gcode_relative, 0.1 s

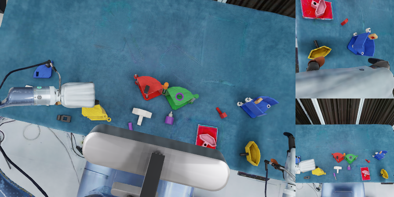R 315 -429 208, 45 28 -85, 89 -4 46, 90, tips 0 80 133, -8 158 136, -13 79 74, -29 85 66, -47 88 59. L 332 241 177, 0 -1 -100, 19 -98 1, 5, tips -4 105 104, 14 115 130, 23 76 91, 36 81 76, 55 87 71. Camera 216 -5 1103, 18 4 -98, 23 -97 0

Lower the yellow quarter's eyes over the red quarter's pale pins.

T1 G91 G1 X0.0 Y0.0 Z0.0 A0.0 B0.0 C0.0 S96.8
T2 G91 G1 X18.5 Y-1.1 Z8.7 A-0.1 B-1.0 C2.3 S0.0
